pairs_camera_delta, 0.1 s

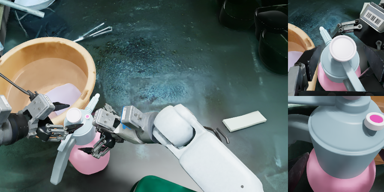R -167 97 1031, -81 9 59, 19 -90 40, 101. L -176 49 934, 63 -12 77, 60 70 -39, 64. Camera 1179, 0 -49 -87

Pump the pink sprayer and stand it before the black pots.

R: position x=-3 y=+1 z=+2 rotation rx=-0.1 ry=-0.2 rz=-0.3 grip=-40 | L: position x=+2 y=-1 z=+3 rotation rx=+0.0 ry=-0.2 rz=-0.4 grip=-41
